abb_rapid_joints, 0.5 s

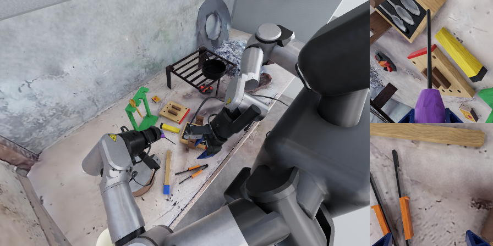R joints -101 -32 82 -125 -62 65 -16, 263 121 118, 27 41 -87, 78 -63 -6, 56. L joints -40 69 -24 -87 -64 -72 103, 427 188 156, 13 -73 -67, 48 64 -60, 22. Camera 106 382 750, 38 -43 -82, -74 -67 0
T_ROB_R: MoveAbsJ [-101.1,-32.1,82.1,-124.7,-61.9,65.5,-16.2], vmax, fine, tool0;
T_ROB_R: g_MoveTo 56.4;
T_ROB_L: MoveAbsJ [-40.2,68.7,-23.7,-86.6,-63.7,-72.5,102.8], vmax, fine, tool0;
T_ROB_L: g_MoveTo 21.8;

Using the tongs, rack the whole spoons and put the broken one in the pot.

T_ROB_R: MoveAbsJ [-118.0,-22.8,100.2,-120.6,-59.3,44.8,-12.7], vmax, fine, tool0;
T_ROB_R: g_MoveTo 55.8;
T_ROB_L: g_MoveTo 0.0;
